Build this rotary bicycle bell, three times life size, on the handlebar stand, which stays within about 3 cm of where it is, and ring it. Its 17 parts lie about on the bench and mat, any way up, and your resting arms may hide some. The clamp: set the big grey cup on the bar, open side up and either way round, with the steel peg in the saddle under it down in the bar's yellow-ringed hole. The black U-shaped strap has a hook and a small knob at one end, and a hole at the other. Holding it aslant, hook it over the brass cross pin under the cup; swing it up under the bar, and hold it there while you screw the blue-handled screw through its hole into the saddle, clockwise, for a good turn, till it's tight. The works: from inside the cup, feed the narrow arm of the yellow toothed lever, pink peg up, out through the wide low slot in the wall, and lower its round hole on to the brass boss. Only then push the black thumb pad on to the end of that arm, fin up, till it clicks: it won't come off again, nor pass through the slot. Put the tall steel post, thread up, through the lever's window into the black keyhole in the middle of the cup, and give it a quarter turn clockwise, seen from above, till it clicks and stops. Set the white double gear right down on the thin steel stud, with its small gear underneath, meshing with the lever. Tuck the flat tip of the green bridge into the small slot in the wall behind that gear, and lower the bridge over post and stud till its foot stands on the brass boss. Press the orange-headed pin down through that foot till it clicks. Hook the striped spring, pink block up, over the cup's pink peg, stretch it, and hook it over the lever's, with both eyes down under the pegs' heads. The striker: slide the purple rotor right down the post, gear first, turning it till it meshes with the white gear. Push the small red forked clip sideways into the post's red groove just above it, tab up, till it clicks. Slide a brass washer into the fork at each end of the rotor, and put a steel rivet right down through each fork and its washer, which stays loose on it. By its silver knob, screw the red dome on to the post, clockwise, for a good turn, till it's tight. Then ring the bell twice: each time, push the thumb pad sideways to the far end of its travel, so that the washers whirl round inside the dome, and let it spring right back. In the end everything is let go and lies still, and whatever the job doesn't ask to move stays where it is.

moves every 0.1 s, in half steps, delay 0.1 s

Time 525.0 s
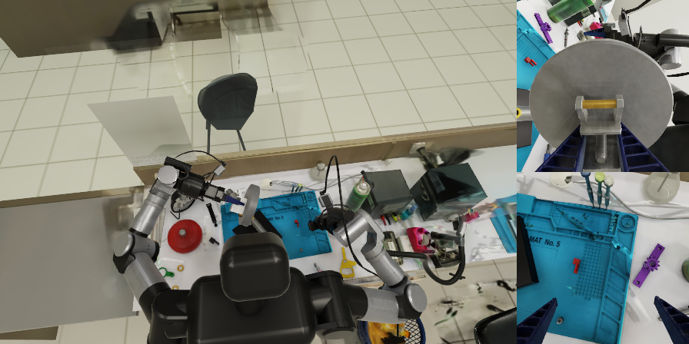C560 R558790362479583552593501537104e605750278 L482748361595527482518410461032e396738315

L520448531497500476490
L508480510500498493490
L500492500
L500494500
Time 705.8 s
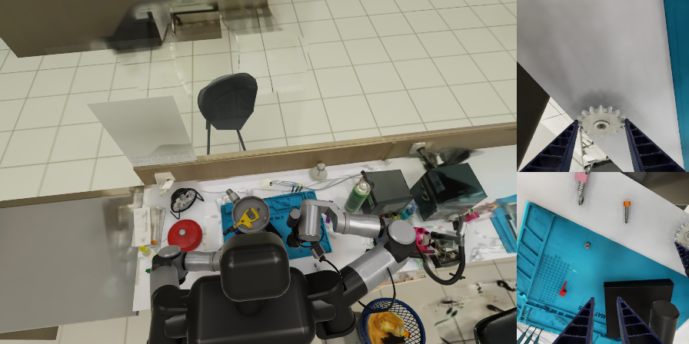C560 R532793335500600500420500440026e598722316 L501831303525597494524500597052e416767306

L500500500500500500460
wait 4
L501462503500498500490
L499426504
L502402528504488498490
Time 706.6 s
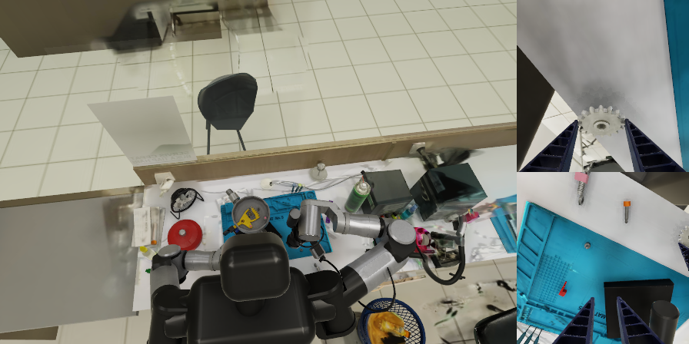C560 R532793335500600500420500440026e598722316 L501824303524597494522501597052e417765308

L501400544503478499490
L500400556501474498490
L499400562502472497490e501436549
L496400563504472498490e497422551
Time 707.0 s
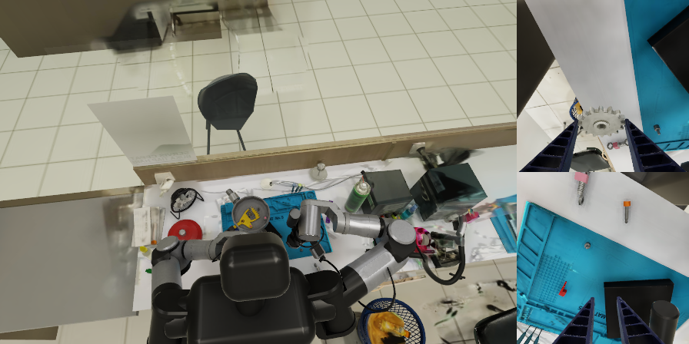C560 R532793335500600500420500440026e598722316 L500805312525597498503502600052e419757315

L494398566506472499490
L496400563503470499490
L495400564501470498490
L496398563502470497490e496402534
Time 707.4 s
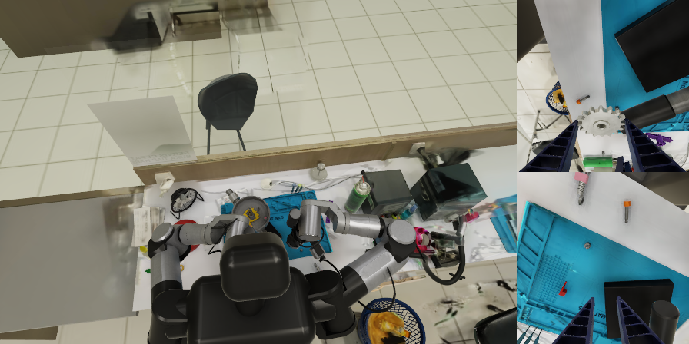C560 R532793335500600500420500440026e598722316 L499782326525597504480501598052e419740324

L495400564503470499490e491390530
L494402573504470501490
L495406571503468499490
L491416581501466498490e498416506
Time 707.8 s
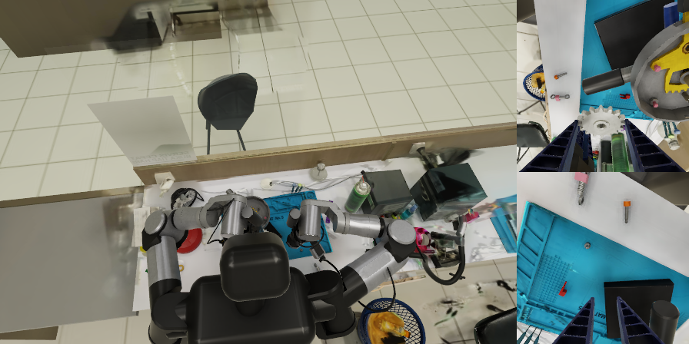C560 R532793335500600500420500440026e598722316 L497763339524597511458500591052e420723328

L491424588501466498490e496412502
L489448587503468499490
L492468575501474498490
L492478572500478500490
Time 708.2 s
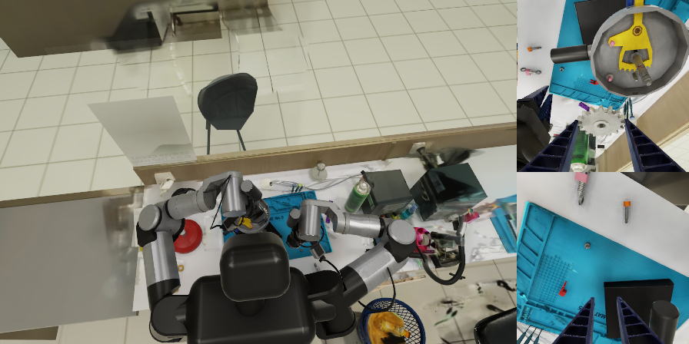C560 R532793335500600500420500440026e598722316 L495754356522596516441500580052e421712328

L497484544500486500490e501456496
L496494545500486500490e499456494
L489496565502480501490
L490498575500478500490
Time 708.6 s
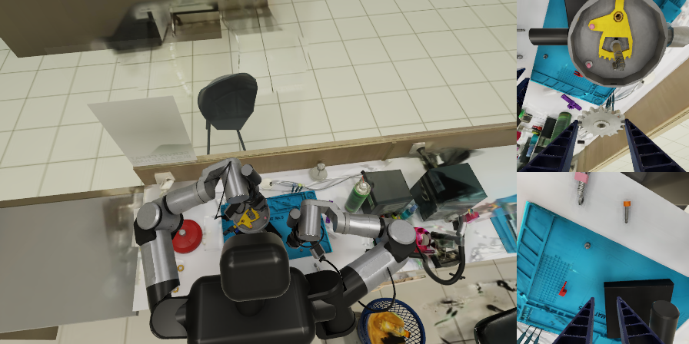C560 R532793335500600500420500440026e598722316 L494753365520596518432500574052e422708328

L496496545501488498490
L494508544501478498490
L494518559500466500490e522486500
L499532516500468500490e506492499
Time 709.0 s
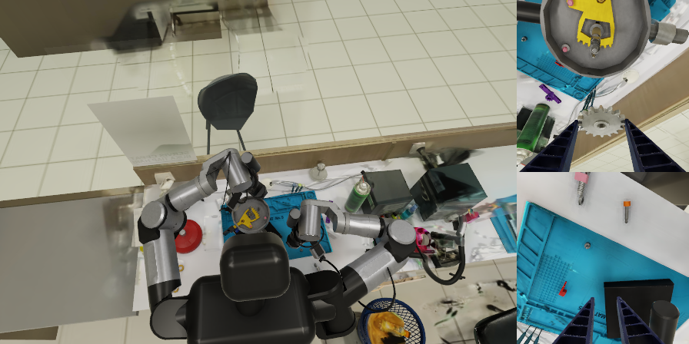C560 R532793335500600500420500440026e598722316 L493755376517596521421501561052e424707328

L503538468502474501490
L506542453502484501490
L503548468500490500490
L498550482
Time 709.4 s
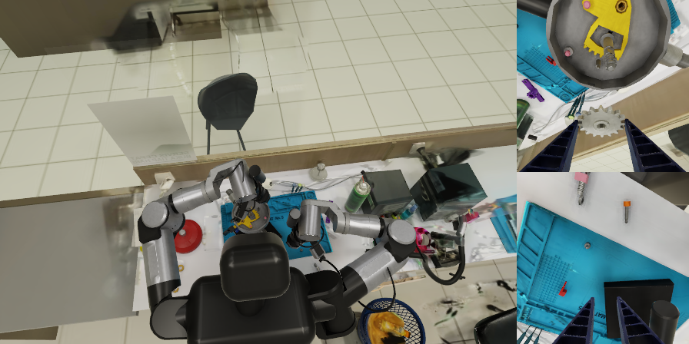C560 R532793335500600500420500440026e598722316 L494764370514596524412501548052e423709328

L496548485500498500490
L497530491
L499524494
L498522499
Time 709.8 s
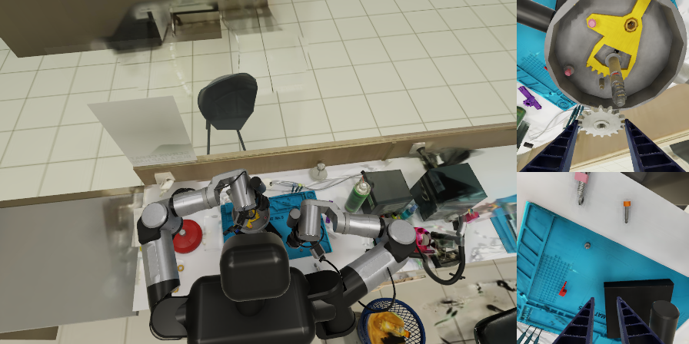C560 R532793335500600500420500440026e598722316 L493770368514596524412501547052e421712328

L497524498
L498518499
L498514499
L498512499
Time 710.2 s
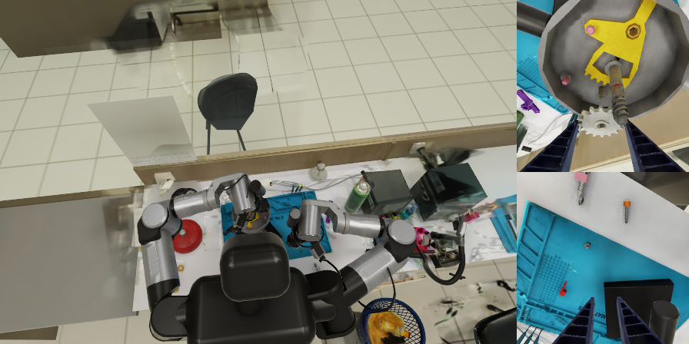C560 R532793335500600500420500440026e598722316 L493774368514596524412501547052e421714328

L498514499
L497514501
L497512501
L500506500e502516501
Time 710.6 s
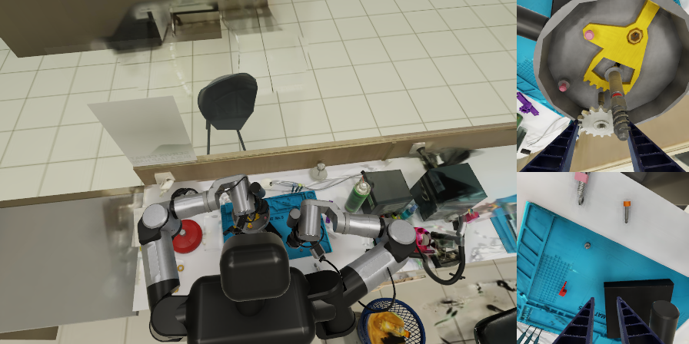C560 R532793335500600500420500440026e598722316 L493777368514596524412501548052e420716328

Le503514502
hold
hold
hold
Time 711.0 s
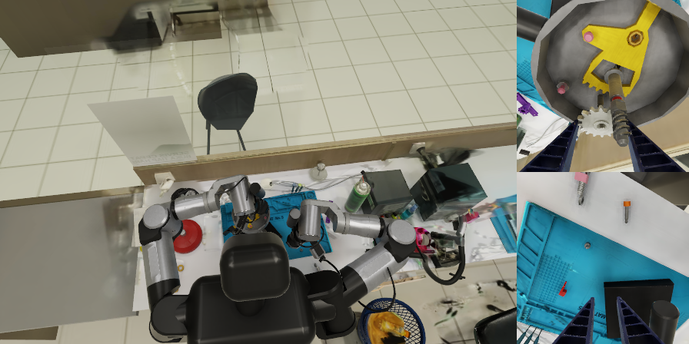C560 R532793335500600500420500440026e598722316 L493777368513596524412501548052e420718329

hold
L500504500499502502490
L502510501497504501490
L500510500
L500506500
hold
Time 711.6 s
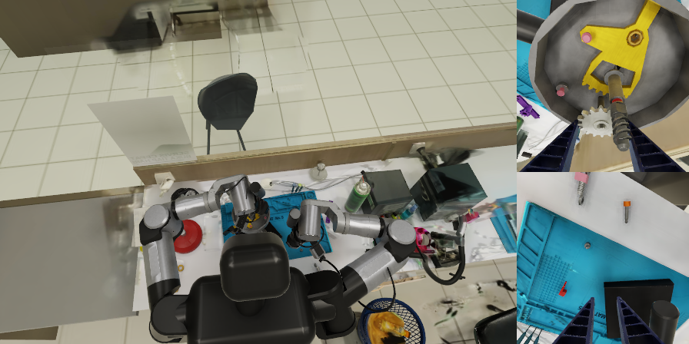C560 R532793335500600500420500440026e598722316 L493778368514596523413501549052e421718329

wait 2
L500504500
L500506500
L500508500
L500510500
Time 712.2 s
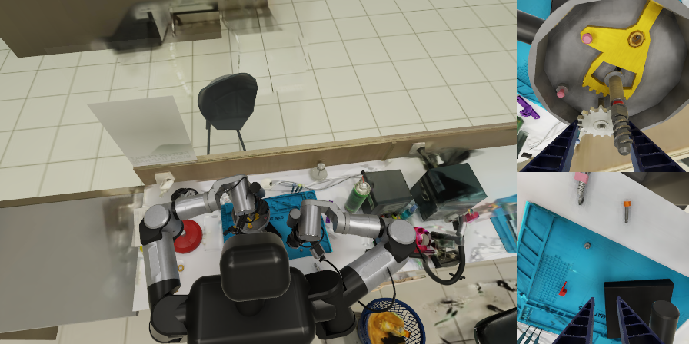C560 R532793335500600500420500440026e598722316 L493779368514596522413501549052e421719329

L500510500500502500490
L500508500
L500508500
L500508500
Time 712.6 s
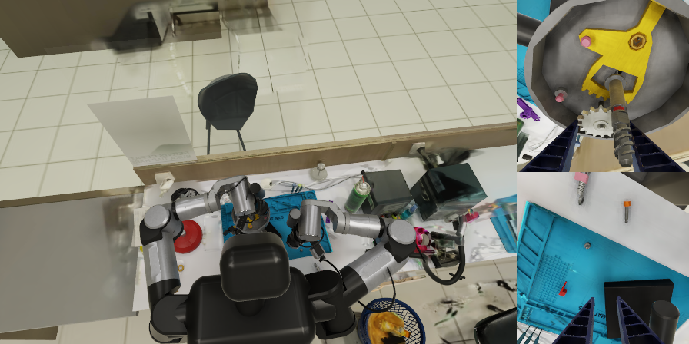C560 R532793335500600500420500440026e598722316 L493781368514596522413501550052e420720329

L500506500
Le503512499
Le503512499
hold
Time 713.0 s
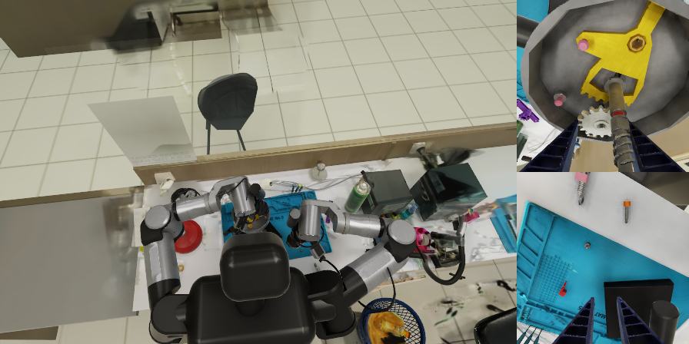C560 R532793335500600500420500440026e598722316 L493782368514597522413501550052e421721329

L500506500
L500510500
L500512500
L501510498500514500490
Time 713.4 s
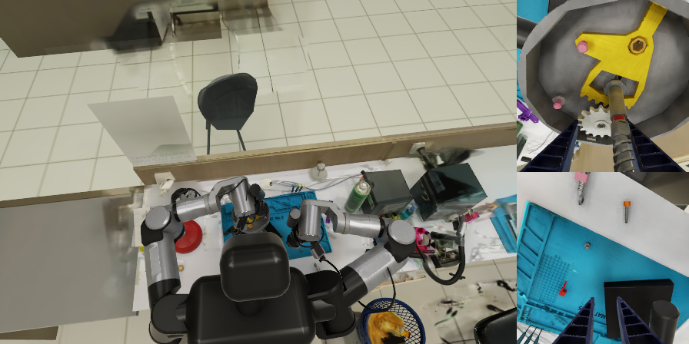C560 R532793335500600500420500440026e598722316 L493783368514597522413501550052e420722328

L501508498500528500490
L499504502500532500490
L499502502500534500490
L499500502500534500490
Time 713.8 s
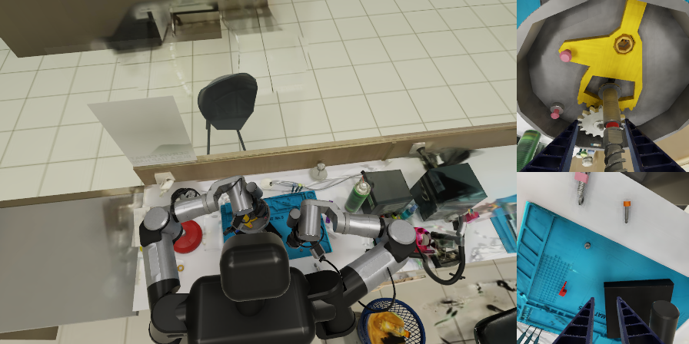C560 R532793335500600500420500440026e598722316 L493784368519597518430500572052e418723328

L499498502500534500490
L499498502501534498490e495514497
L499500502499534497490e497516498
L500500500498534499490
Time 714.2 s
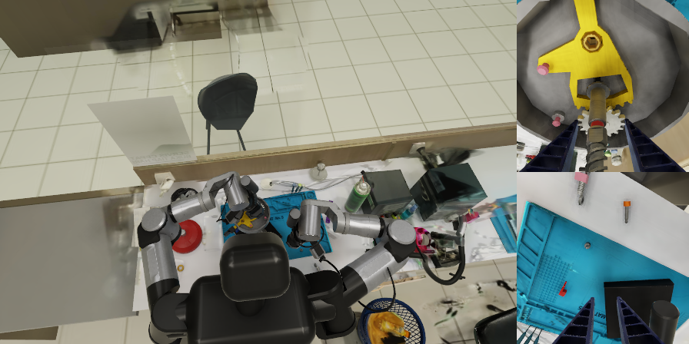C560 R532793335500600500420500440026e598722316 L493784368523596514449500586052e417724327

L501500503500534500490
L501500503500534500490
L499498502500534500490
L499502502500520500490
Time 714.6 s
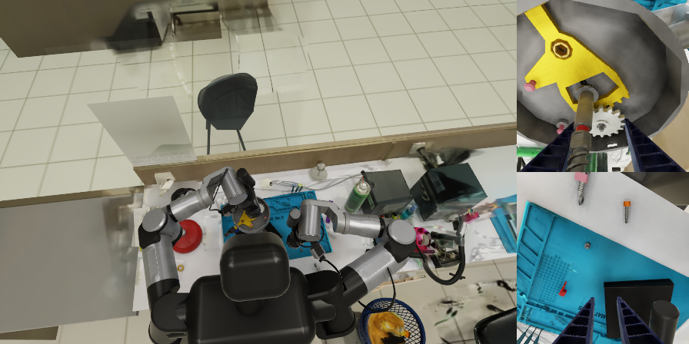C560 R532793335500600500420500440026e598722316 L493785368525596507475500597052e418725328

L499506502
L500504500
L500504500
hold
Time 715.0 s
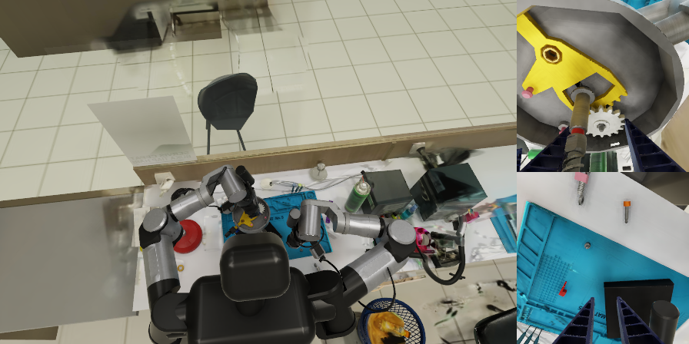C560 R532793335500600500420500440026e598722316 L493785368526596507476500597052e418726328

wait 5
L498502499500498500514
L498502499500498500513
L498502499500500500511
L501496503
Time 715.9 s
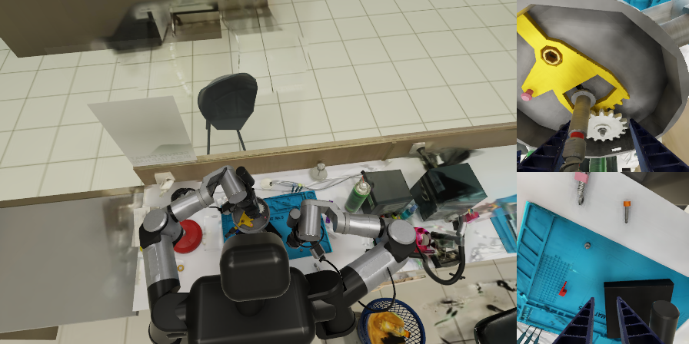C560 R532793335500600500420500440026e598722316 L493786368525597506475500597064e418726327

L501496503
L501496503
L501496503
L493464500
L485434497
L484416499
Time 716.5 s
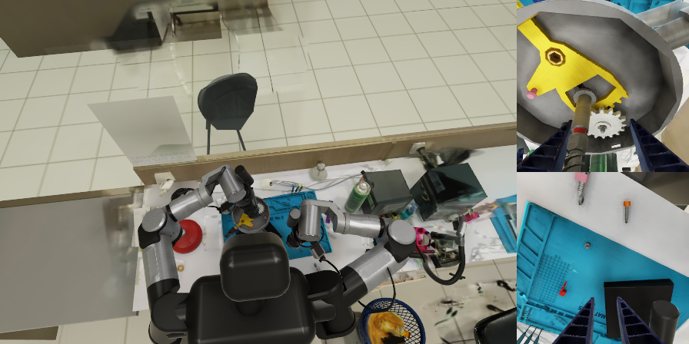C560 R532793335500600500420500440026e598722316 L490778367525597506475500597064e416722327

L483420496
L483420496
L483420496
L491450499
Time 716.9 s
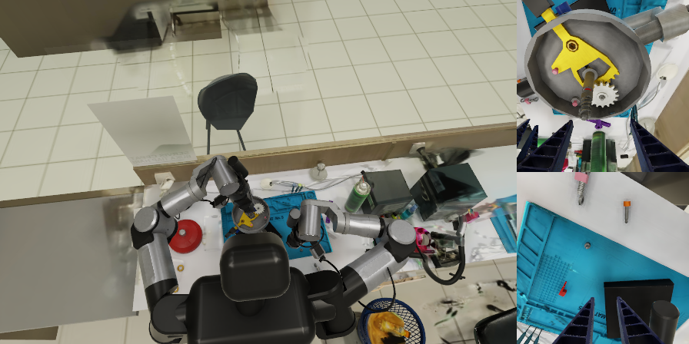C560 R532793335500600500420500440026e598722316 L487765366525597506476500597064e415716327

L497480501
L499496497
hold
hold
L501496498
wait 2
L471490507503502502500e483490493
L404472517510504507500e438474474
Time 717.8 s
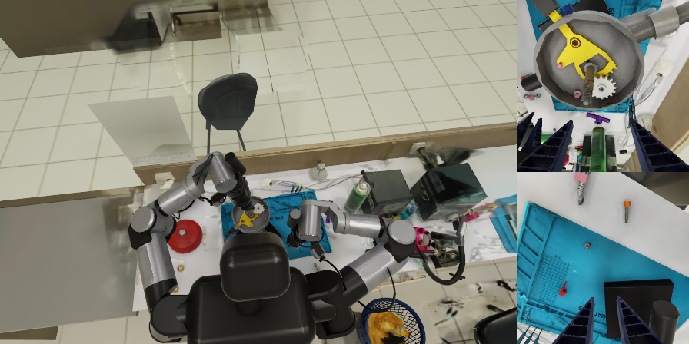C560 R532793335500600500420500440026e598722316 L485762367525596507476499597064e411713325

L353462520512504511500e407464456
L377470510510504510500e424470458
L444488500504502505500e466488479
L491500496
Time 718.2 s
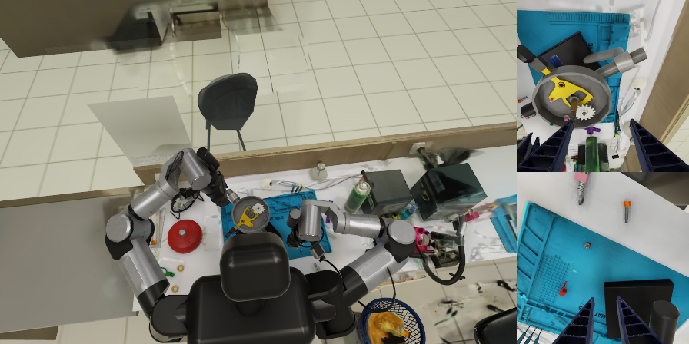C560 R532793335500600500420500440026e598722316 L463756369520597514479491597064e400708320

L501504498
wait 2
L492510502e492506497
L464536507503498502500e476516486
L426568510504496508500e450528471
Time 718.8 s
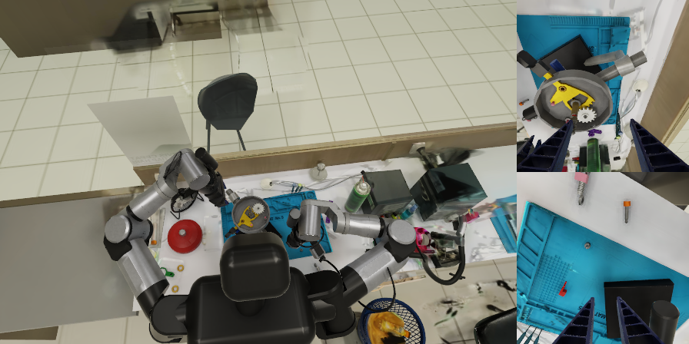C560 R532793335500600500420500440026e598722316 L458760370519597515478489597064e394711316

L390604502504498512500e434538455
L365628485503500517500e422542437
L344644459501504523500e417538419
L338650425499510526500e422530405
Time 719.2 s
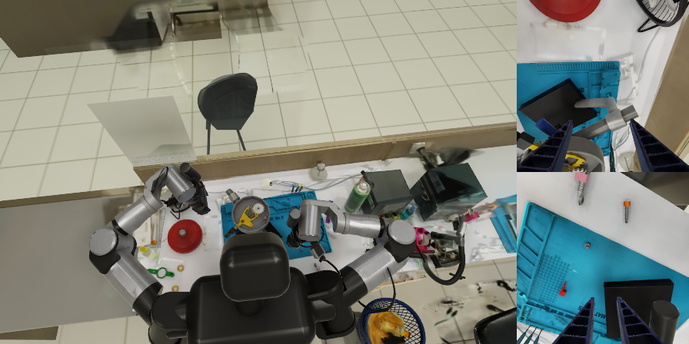C560 R532793335500600500420500440026e598722316 L429786367506598519482483597064e381716302

L339648392494514527500e427516394
L352634362487520525500e441500392
L371614344484524523500e455486396
L393592337482524519500e468474405
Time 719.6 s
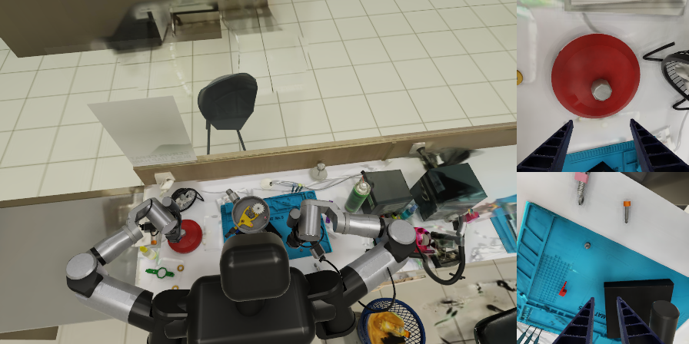C560 R532793335500600500420500440026e598722316 L399811340490599512500488599064e370716283

L421568342481524516500e479466420
L443546360483522510500e490464437
L466530390485520504500e494470455
L480516433491512503500e497482476
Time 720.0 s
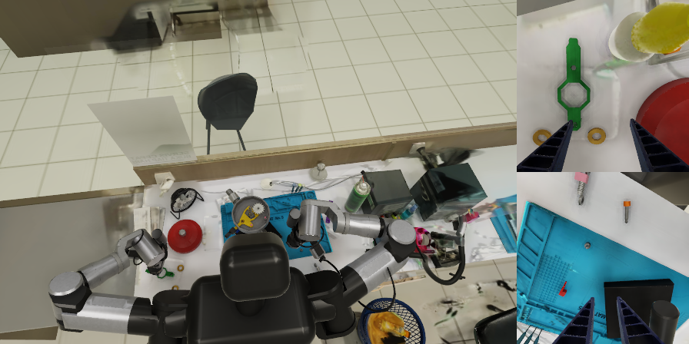C560 R532793335500600500420500440026e598722316 L388820315484599503515499599064e367711271

L496506473e500494493
L502502494
hold
hold
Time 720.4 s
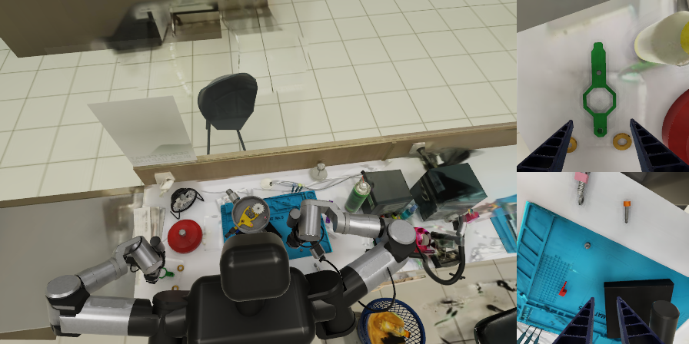C560 R532793335500600500420500440026e598722316 L388821313484599503516500599064e367711270

hold
L498518499
L497532498
L495536494
L492530497
L495522497
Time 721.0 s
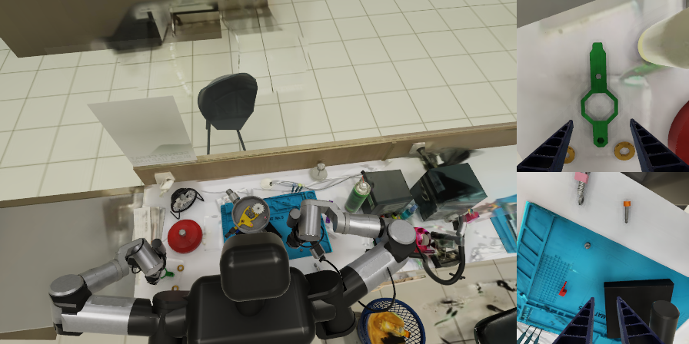C560 R532793335500600500420500440026e598722316 L387827313484599503516500599064e366714270

L497516498
L497514498
L496514499
L496514499
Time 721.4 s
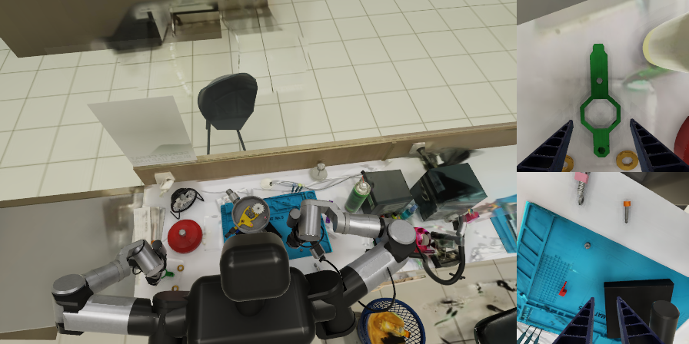C560 R532793335500600500420500440026e598722316 L386830313484599503516500599064e366716271

L497514501
L497516498
L497510498
L498504499
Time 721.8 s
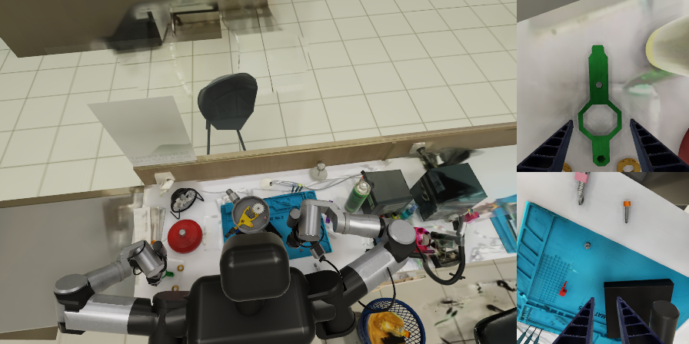C560 R532793335500600500420500440026e598722316 L386832313484599503516500599064e366717271

hold
hold
hold
L498500499499500502460
L498500499499500502460
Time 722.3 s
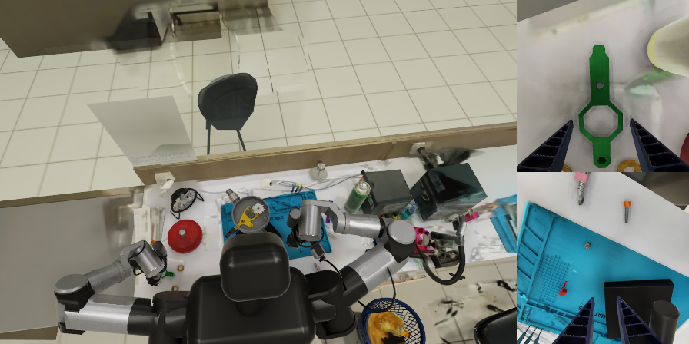C560 R532793335500600500420500440026e598722316 L386832312483599502516501599048e366718271

L499500502502500501460
L501500503502500501460
L503500499500500500460
L501500498498500499460
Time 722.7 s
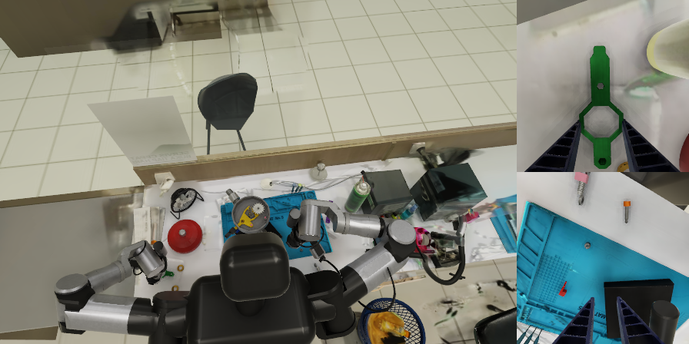C560 R532793335500600500420500440026e598722316 L386832313483599503516500599045e366718271

hold
hold
hold
hold
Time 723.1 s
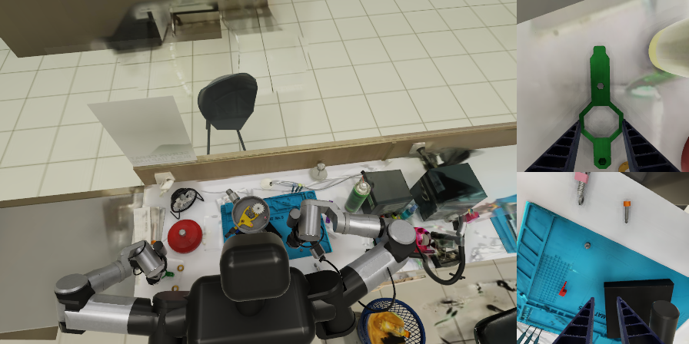C560 R532793335500600500420500440026e598722316 L386831312483599502516501599046e367715271

L503462502500502500490
L506424502500504500490
L522404507502518501490
L540406508500532500490
L551410511498538499490
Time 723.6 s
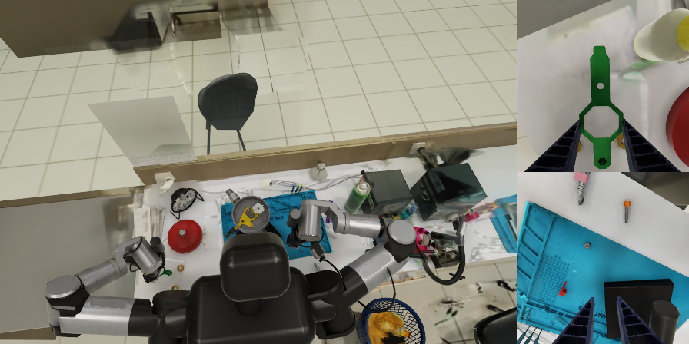C560 R532793335500600500420500440026e598722316 L391813313484599503531502595046e367706269

L549412509500540500490
L551412511501540498490
L552410509500540500490
L550410512500540500490
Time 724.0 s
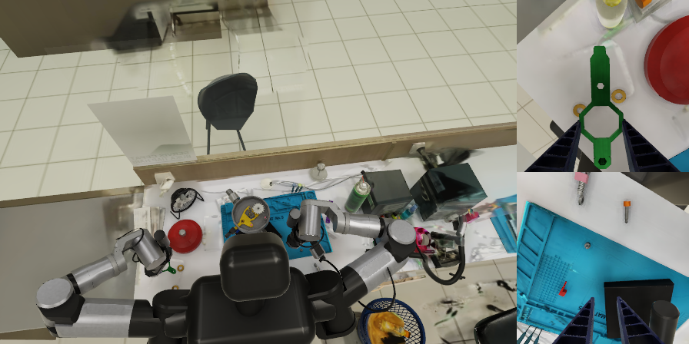C560 R532793335500600500420500440026e598722316 L400797314486599505553503584046e368700268

L548412511500540500490
L547412513500538500490
L551412511501540498490
L550412512501540498490
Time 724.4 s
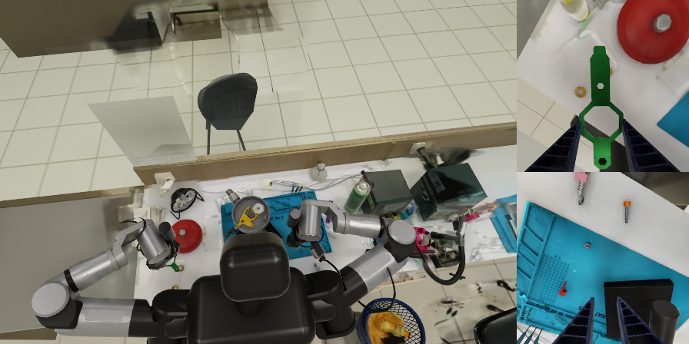C560 R532793335500600500420500440026e598722316 L411779315489599507575504566046e369698271

L550412512500540500490
L554418517501538498490
L555424518501538498490
L559432521501538498490
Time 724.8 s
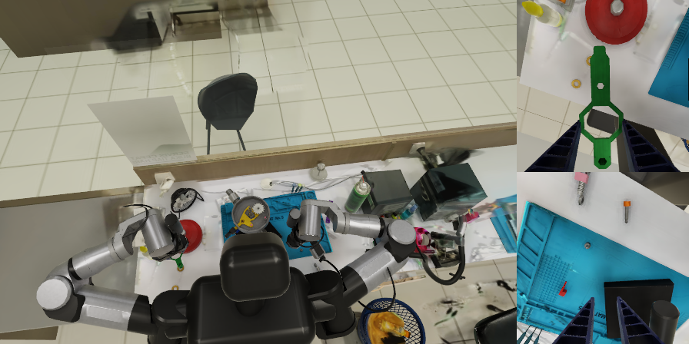C560 R532793335500600500420500440026e598722316 L421763317492599508591504542045e372700282

L564440524501540498490
L564454527501536498490e542482573
L563466528500534500490e544470559
L546478522500524500490
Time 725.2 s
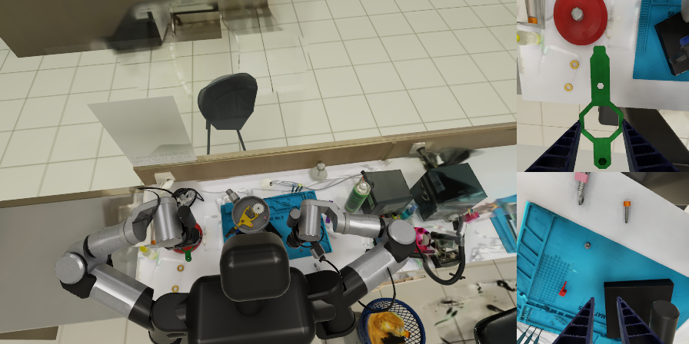C560 R532793335500600500420500440026e598722316 L434753322495599510599503516045e379700297

L546486522498522499490
L555488526497526501490
L552490526500524500490e541474535
L552494526500524500490e541468525
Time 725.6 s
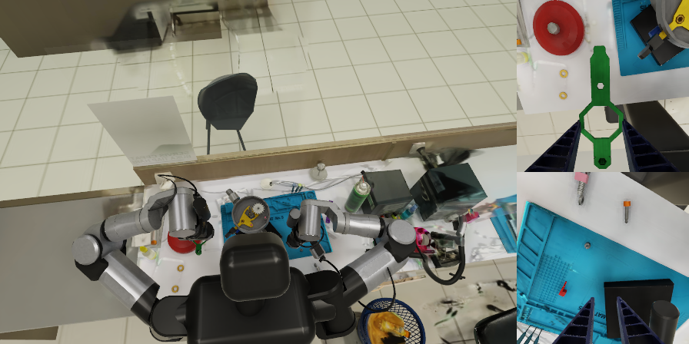C560 R532793335500600500420500440026e598722316 L445751326498600509600503497046e388698307

L556498531500524500490
L559500531498524499490
L557498530498524499490
L561498532498526499490e554474524
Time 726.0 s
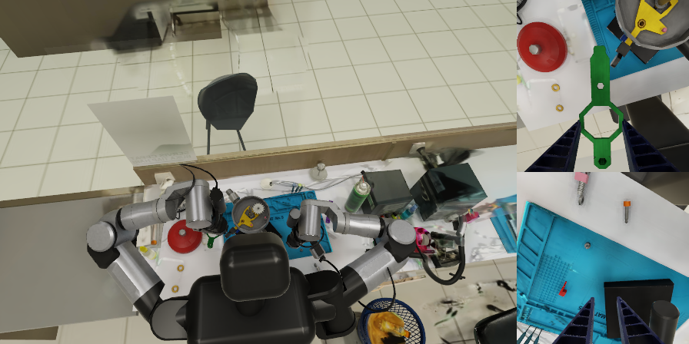C560 R532793335500600500420500440026e598722316 L459750333500600508597502476046e399694314

L557500530498524499490e550466515
L555500533500522500490
L560502533499526502490
L555500530500524500490
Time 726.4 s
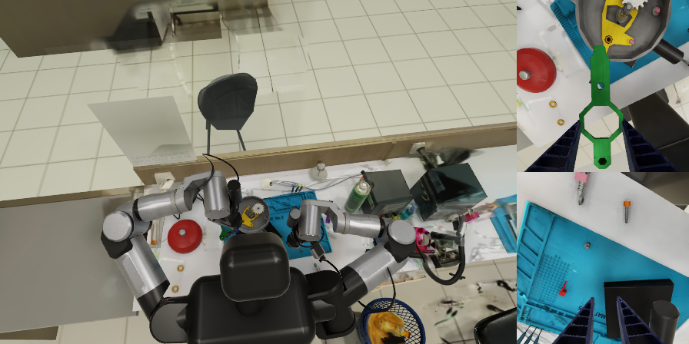C560 R532793335500600500420500440026e598722316 L471751339502600507591501458046e410691319

L551502535498524499490e551488513
L554506542498528499490e557488512
L544506535500520500490
L538512540500522500490
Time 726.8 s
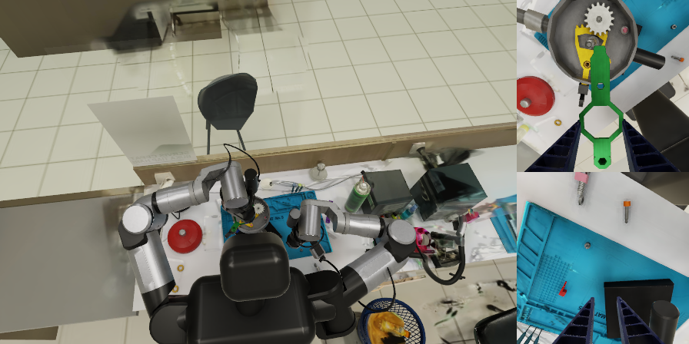C560 R532793335500600500420500440026e598722316 L481752346504600506581501441046e421691323

L537518552498532499490
L526516537497520501490
L505526539497516501490
L497538551500524500490e514516507
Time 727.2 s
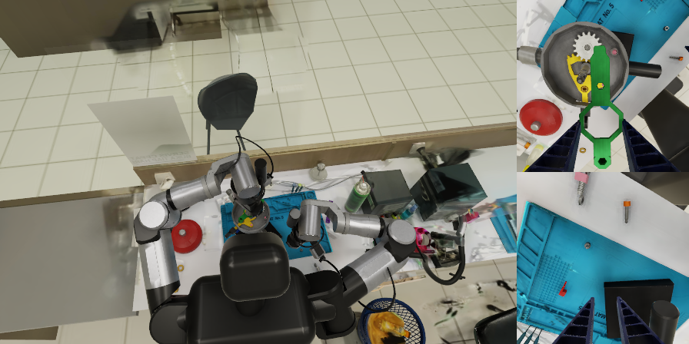C560 R532793335500600500420500440026e598722316 L485756355505600504568500427046e428694325

L494544552498520499490e514516507
L495550533498512499490
L494554515
L494552505499502502490
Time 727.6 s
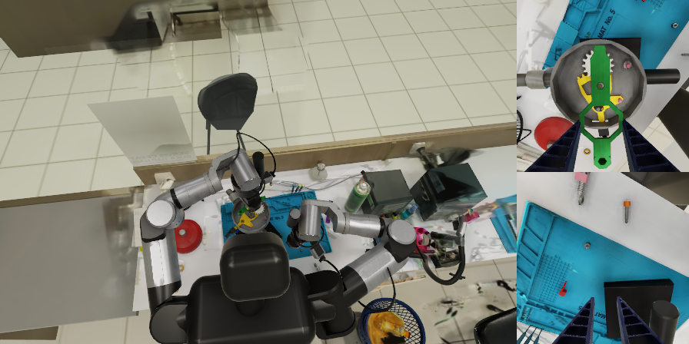C560 R532793335500600500420500440026e598722316 L485765361506600503562499422046e429698327

L498532503
L500526500
L498526499
L497528498
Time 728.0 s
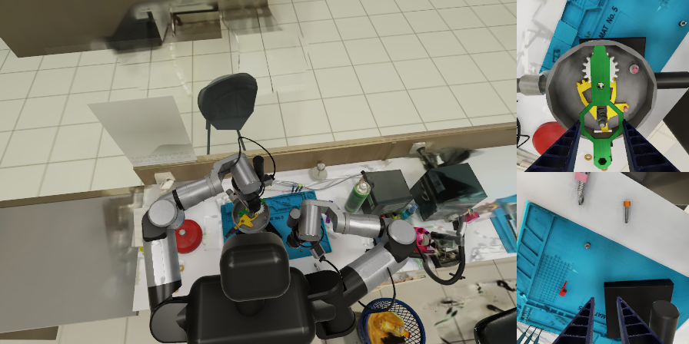C560 R532793335500600500420500440026e598722316 L485770362505600503562499421046e428701328

L498522499
L498518499
L498516499
L498516499
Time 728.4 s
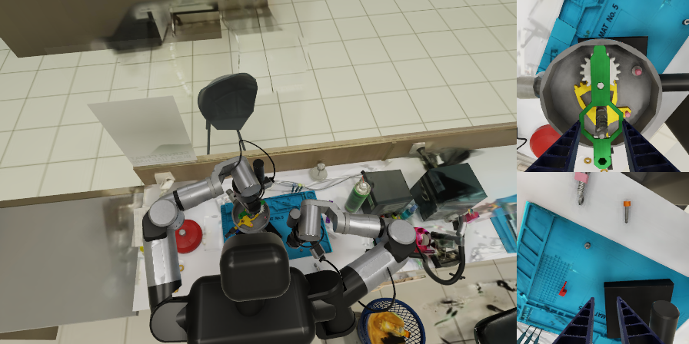C560 R532793335500600500420500440026e598722316 L484774361505600503562499421046e428703328

L498516499
L498516499
L498510499
L499506497e501492498
